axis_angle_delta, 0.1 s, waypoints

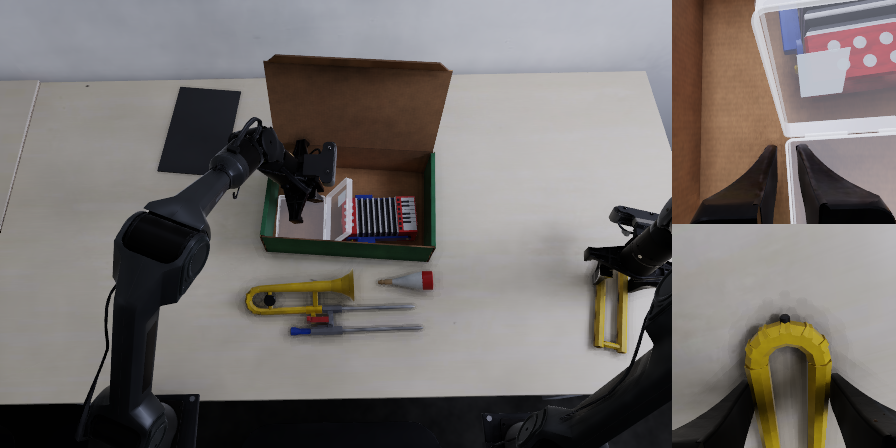R 295 -501 14, -16 3 -99, -20 -98 0, 55. L 444 66 29, 7 -42 -91, -100 1 -9, 14. Camera 9 -2 911, 39 3 -92, 5 -100 -1

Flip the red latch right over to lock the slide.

right position: 0.0 0.2 1.0; rotation: 0.19 0.13 0.97 0.3; gripper: 1.4
left position: -3.0 0.8 5.0; rotation: -0.46 -0.88 0.06 0.2; gripper: 1.6
